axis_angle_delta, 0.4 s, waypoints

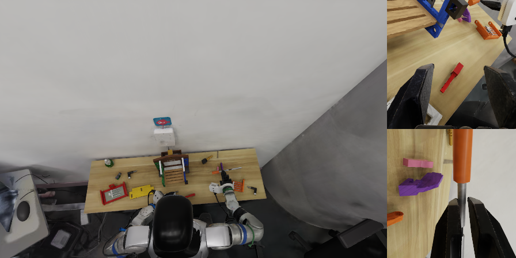R 295 -228 88, 89 7 -46, 44 18 88, 7. L 173 29 92, 52 -79 -34, -65 -62 43, 45. Camera 30 -40 1205, 43 -2 -90, -1 -100 2

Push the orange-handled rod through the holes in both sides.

right position: -5.8 11.1 -1.0; rotation: -0.17 -0.17 0.97 27.6; gripper: 0.0
left position: -0.8 -2.8 -2.2; rotation: 0.36 0.49 -0.80 8.0; gripper: 4.5
